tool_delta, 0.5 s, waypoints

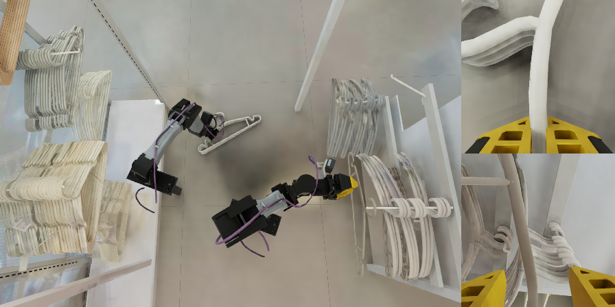R 344 915 133, 100 -1 2, -1 -98 22, 41. L -188 1503 561, 34 90 28, 68 -3 -73, 4. Camera 1543, -6 96 27, 100 6 0

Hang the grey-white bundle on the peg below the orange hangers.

R507497468503496499501 L545487427511500502496
